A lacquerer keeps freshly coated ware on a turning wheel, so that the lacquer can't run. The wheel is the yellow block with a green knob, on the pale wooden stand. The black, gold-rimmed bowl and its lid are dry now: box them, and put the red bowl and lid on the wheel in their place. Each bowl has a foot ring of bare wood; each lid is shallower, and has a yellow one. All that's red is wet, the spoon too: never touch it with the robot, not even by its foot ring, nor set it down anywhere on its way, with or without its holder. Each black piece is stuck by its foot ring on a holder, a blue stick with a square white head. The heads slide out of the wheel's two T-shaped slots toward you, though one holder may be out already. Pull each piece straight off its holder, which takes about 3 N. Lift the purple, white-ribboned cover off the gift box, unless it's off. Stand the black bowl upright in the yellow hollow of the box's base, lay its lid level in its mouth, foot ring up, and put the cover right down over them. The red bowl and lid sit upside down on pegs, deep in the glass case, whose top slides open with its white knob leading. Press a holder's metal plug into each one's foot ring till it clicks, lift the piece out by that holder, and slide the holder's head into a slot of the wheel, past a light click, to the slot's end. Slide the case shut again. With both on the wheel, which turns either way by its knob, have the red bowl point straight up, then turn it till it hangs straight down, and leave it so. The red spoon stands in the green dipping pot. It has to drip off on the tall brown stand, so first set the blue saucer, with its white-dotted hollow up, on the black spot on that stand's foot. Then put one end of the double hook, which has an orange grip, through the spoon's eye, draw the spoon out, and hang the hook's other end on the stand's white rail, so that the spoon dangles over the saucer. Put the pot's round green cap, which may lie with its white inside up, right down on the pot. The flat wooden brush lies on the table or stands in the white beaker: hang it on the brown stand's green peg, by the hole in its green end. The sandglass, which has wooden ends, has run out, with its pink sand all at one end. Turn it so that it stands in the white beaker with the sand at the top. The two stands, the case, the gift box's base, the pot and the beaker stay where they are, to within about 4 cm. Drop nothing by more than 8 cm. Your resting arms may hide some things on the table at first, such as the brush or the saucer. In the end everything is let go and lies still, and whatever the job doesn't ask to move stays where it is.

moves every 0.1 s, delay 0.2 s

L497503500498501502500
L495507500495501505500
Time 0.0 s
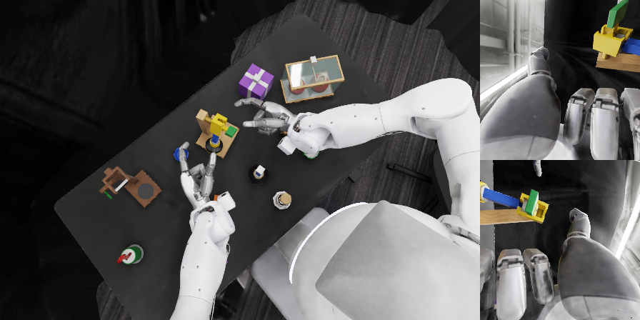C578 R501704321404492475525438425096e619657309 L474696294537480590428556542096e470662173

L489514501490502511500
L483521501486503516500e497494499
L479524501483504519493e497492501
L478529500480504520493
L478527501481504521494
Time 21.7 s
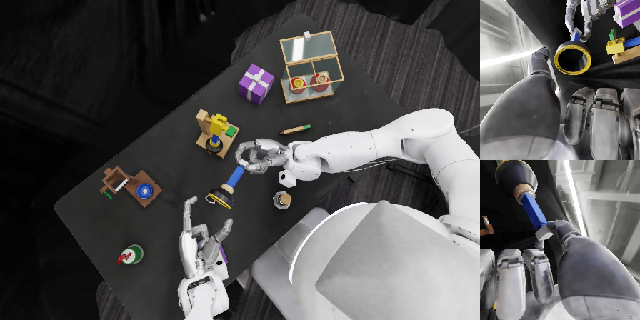C578 R502685283437447444577462449020e621676298 L483683252555510583417519553093e472638134

L509502511
L504501506500500499490e500508502
L502501503500500499490e502508497
L501502501499500500483
L501501502500500500489
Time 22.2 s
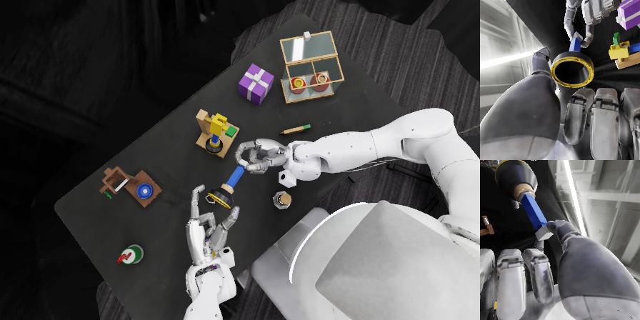C578 R502685283437447444577462449020e621676298 L487683258555509583417519553088e470641140

L501500501500500500477
L501500500500500500482
L500500500500500500490
L500500500500500500490
L500500500500500500490
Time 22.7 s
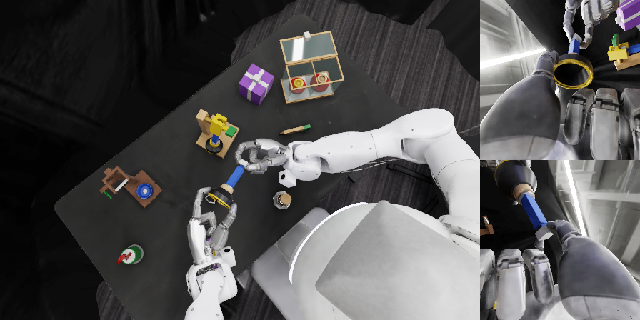C578 R502685283436447444577462449020e621676298 L487684258555510583417519553066e470641140

L496500494
L492499489
L490498487
L491498486
L495499492
L499500498
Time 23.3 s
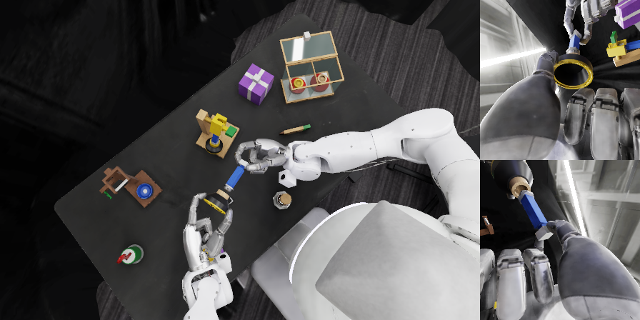C578 R502685283437447444577462449020e621676298 L484684254555510583417519553066e472640136

hold
hold
L499503497498502502490
L498506495496503505490
L495514488491504511490
L494520483488507516490
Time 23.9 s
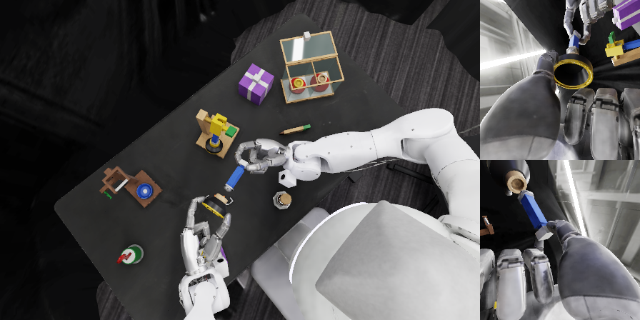C578 R502685283437447444577462449020e621676298 L483684252556513582418518554066e473639133

L492524479485508519490
L491527477483509521490
L490529475483509522490
L490530475484509522490
L490532475484509522490
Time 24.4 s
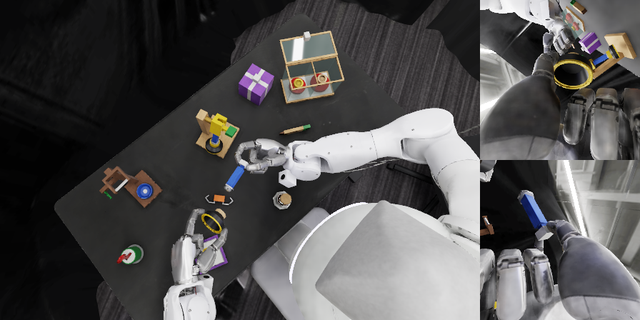C578 R502685283437447444577462449020e621676298 L480697242557552564423506563066e477637126

L489533474483509522490
L490532474483508521490
L490531475483508521490
L491529477483509522490
L492528477484510522490
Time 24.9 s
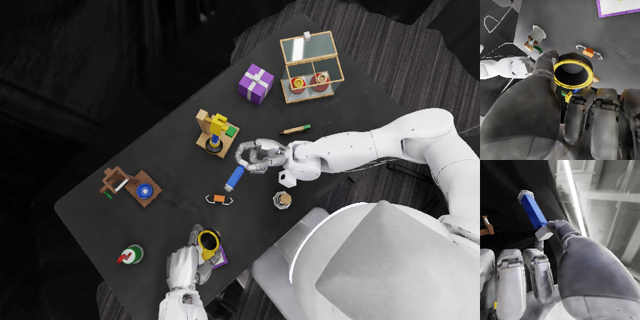C578 R502685283437447444577462449020e621676298 L475714228536587533434498575066e480636123

L494525479485509519490
L495523482486507517490
L496516488491505512490
L498509492494503507490
L499504496497501503490
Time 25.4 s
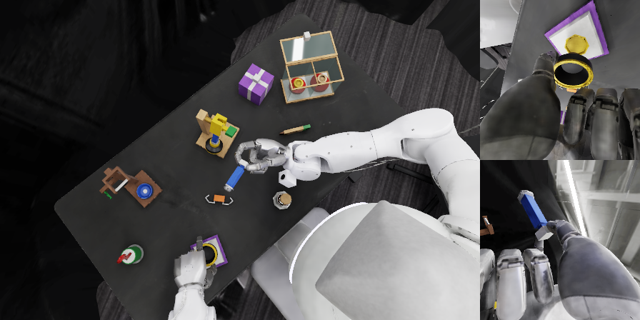C578 R502685283437447444577462449020e621676298 L472728217504600504447499585066e479636124

hold
hold
hold
L500503501
L501506501
L501510500
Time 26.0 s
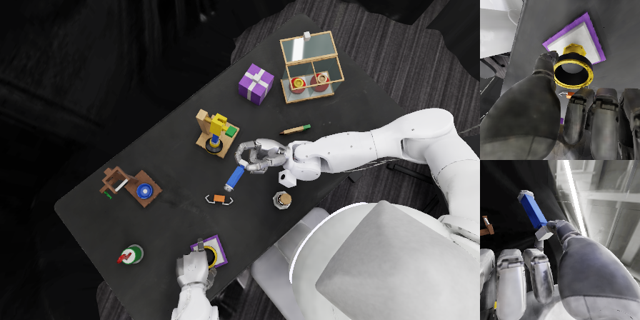C578 R502685283437447444577462449020e621676298 L472730216500600500449500586066e479637124

L500512500
L500510500
L500507500
L500504500500500501514
L500501500500500501509
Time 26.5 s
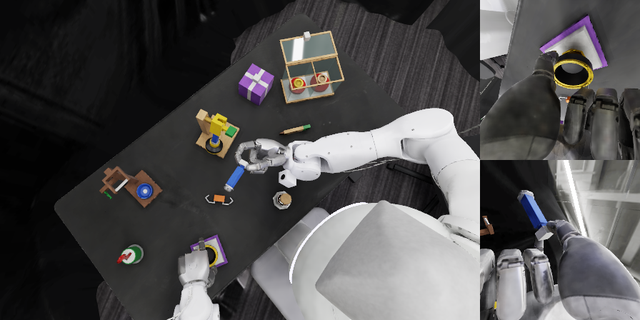C578 R502685283437447444577462449020e621676298 L472735216500600500449500586066e477637127

hold
hold
hold
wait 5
R504500504502500498490 L500499500500500500512
R507500509505501496490 L500499500500500500512
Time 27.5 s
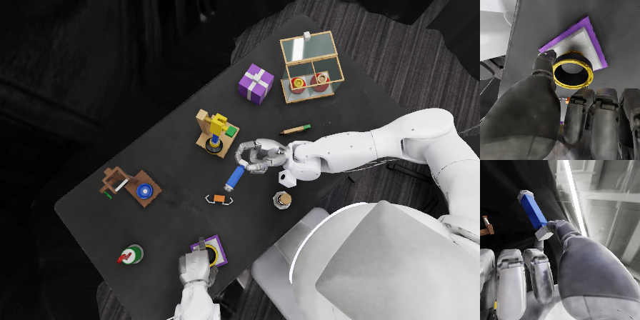C578 R502685283437447444577462449020e622675299 L472735216499600500449500586071e476638128

R513501521510503490490 L500499500500500500519
R519502529514504485490e535480506 L500498500500500500514
R524503538517506482490e540473506 L500493500500500500507
R527504541518507480490 L500489500
R528502545519506480490 L500482500
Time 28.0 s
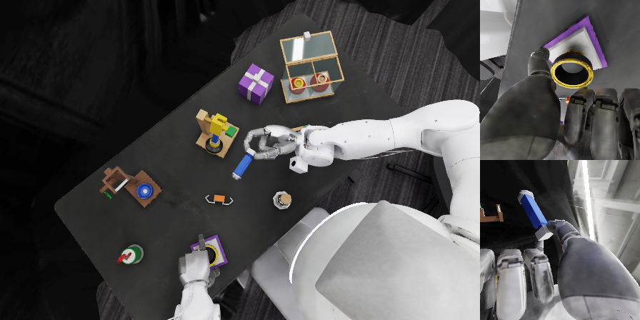C578 R509685292427469439568459439020e632667302 L472735216499600500449500586093e477637127

R528502546519506481490 L500476500
R528502548518506482490 L499481500
R529502550517505482490 L500486500
R529501550516505482490 L501493500
R529501550517505482490
